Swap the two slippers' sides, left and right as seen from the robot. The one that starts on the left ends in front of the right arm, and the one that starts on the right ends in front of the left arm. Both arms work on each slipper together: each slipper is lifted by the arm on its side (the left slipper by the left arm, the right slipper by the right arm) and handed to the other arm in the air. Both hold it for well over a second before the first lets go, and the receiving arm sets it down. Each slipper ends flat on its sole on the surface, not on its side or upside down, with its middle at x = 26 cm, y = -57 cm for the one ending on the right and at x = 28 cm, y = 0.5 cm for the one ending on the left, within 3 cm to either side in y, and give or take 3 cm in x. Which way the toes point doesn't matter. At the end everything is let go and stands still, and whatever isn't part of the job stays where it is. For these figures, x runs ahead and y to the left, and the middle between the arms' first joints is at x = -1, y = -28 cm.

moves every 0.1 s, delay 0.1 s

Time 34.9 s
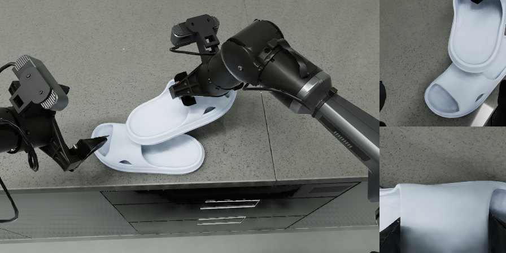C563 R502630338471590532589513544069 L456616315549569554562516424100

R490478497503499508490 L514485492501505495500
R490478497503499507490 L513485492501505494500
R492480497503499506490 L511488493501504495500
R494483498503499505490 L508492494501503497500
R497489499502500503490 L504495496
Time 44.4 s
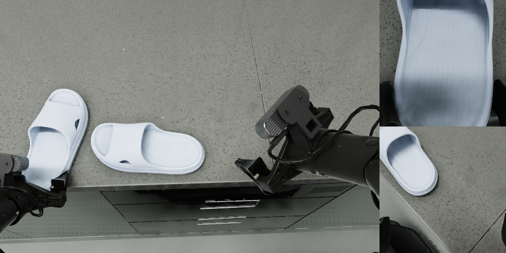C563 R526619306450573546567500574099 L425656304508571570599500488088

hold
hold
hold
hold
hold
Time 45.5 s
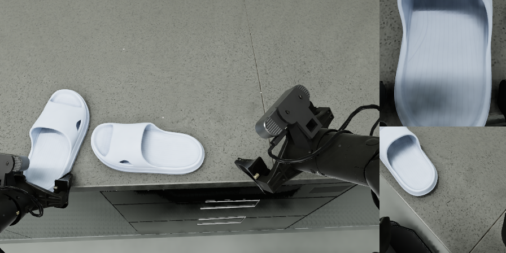C563 R526619306450573546567500574099 L426656303509571569599500487099

hold
L500489499
L500478499
L505460499498500499500
L511448498495500497500
L520454500493499496500
L526466503492498496500
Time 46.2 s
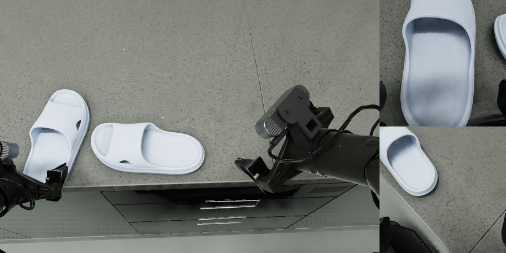C563 R526619306450573546567500574099 L428643304512574566599497486099

L532480507492498496500
L534485510493497496500
L542491516492497496500
L550494521491497495500
L552497523493497496500
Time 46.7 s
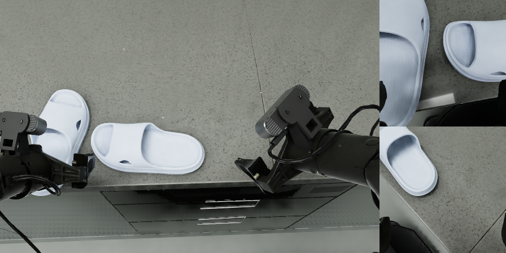C563 R526619306450573546567500574099 L445636305519583552598486485099

L550498523496497496500
L537497520
L527494518504499499500
L513492515506500500500
L505491513507500501500
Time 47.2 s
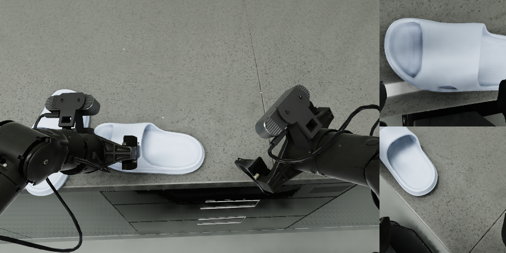C563 R526619306450573546567500574099 L463638309522589540598480492099

L500491511508501501500
L499491510508501501500
L498491510508501501500
L498491510508501501500
L499492508507501501500
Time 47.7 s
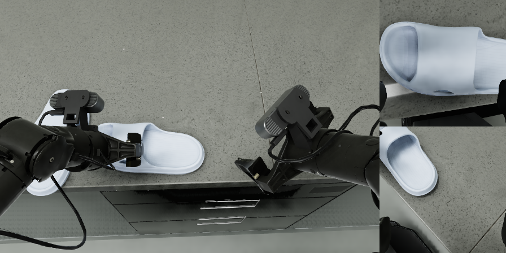C563 R526619306450573546567500574099 L464638311522588542598480491099

L499494505505501500500
L499496502
L499498501
hold
hold
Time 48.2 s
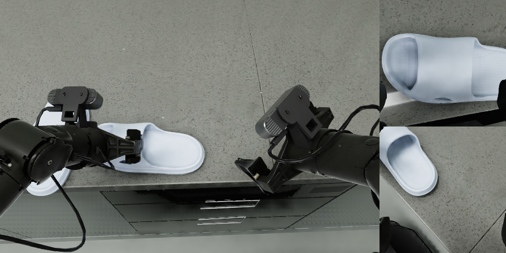C563 R526619306450573546567500574099 L464636312522586546598481490099

hold
L502505503
L504509506
L506520512
L508531517
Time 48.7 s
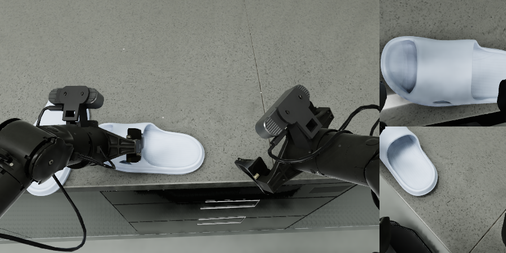C563 R526619306450573546567500574099 L464637313522585547597481489099

L508534518
L508531517
L506522513
L504515509
L501508505
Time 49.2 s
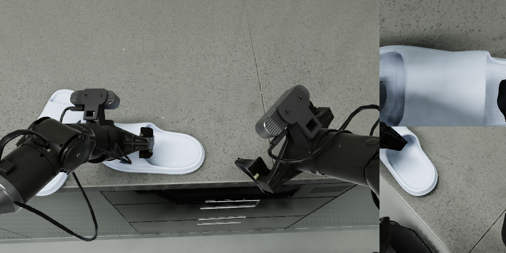C563 R526619306450573546567500574099 L467648319522586546597481489099

L500504502
L500503500
L499503500
L499503500
L499502500
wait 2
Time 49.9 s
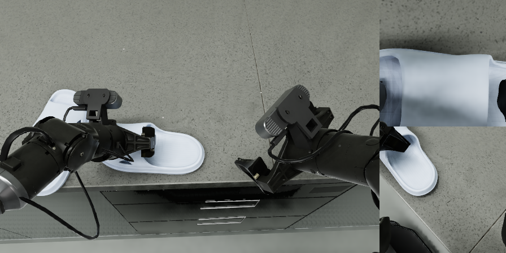C563 R526619306450573546567500574099 L468650320522586546598481489099

hold
L500501500499499501460
L500501500499499501460
L500500500500499500460
L500499499500500500460
L501499499500500500460
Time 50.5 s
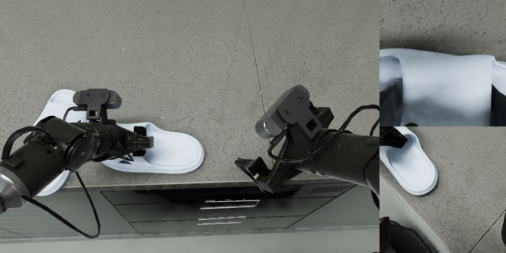C563 R526619306450573546567500574099 L467650321521586546598481490068

L501499499500500500460
L501499499500500500460
hold
hold
hold
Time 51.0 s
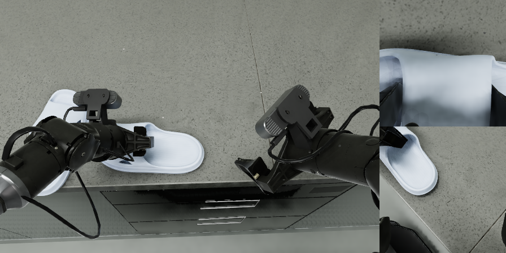C563 R526619306450573546567500574099 L467650321521586546598481491067

hold
L500489500500502500490
L501478500
L515463511501514500490
L530451522501524499490
L543455531501534498490
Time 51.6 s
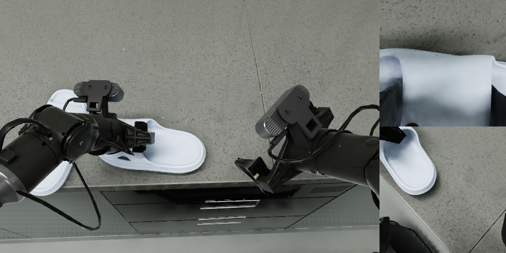C563 R526619306450573546567500574099 L470643322523587543597483482067

L548466533500537498490
L547477531500534498490
L545482528500530498490
L535486521500520497490
L527489514500513496490
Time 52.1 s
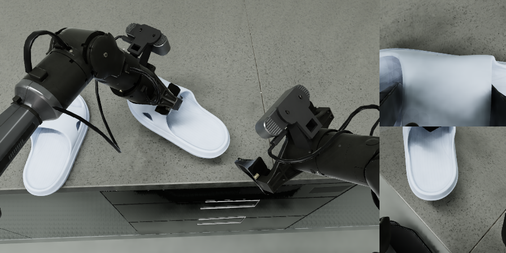C563 R526619306450573546567500574099 L487633336539588527579483441067

L517490504500506496490
L510489499501503496490
L507488496501501495490
L506487497501501495490
L505487497501501495490
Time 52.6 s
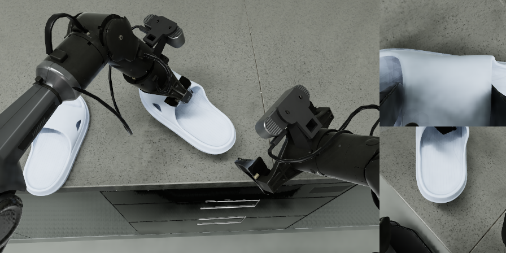C563 R526619306450573546567500574099 L491634339541588523574483435067

L505487497501500495490
L504489497501500496490
L502490498
L500493499
L500496500
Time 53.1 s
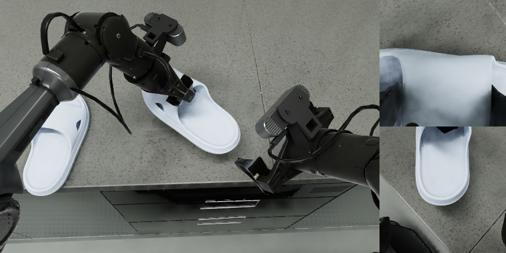C563 R526619306450573546567500574099 L493631338544587523573480435067

hold
hold
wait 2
R496503503
R492507506
R483516513
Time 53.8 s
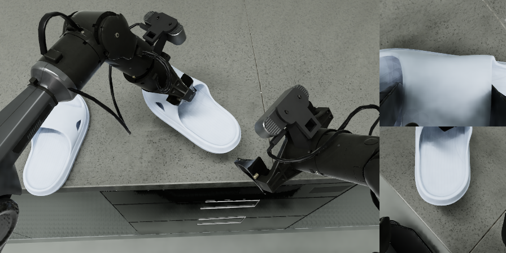C563 R525620306450574545567500574099 L493630338544586524573480435067

R476523519501502501500
R473531523
R474535524
R478531521
R481525517
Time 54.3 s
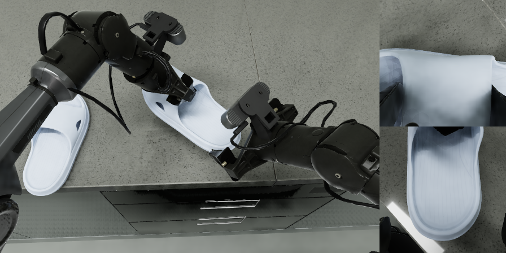C563 R516631314451574545569501572099 L493630338544586524573480435067

R487516511
R491510507
R496504503
hold
hold
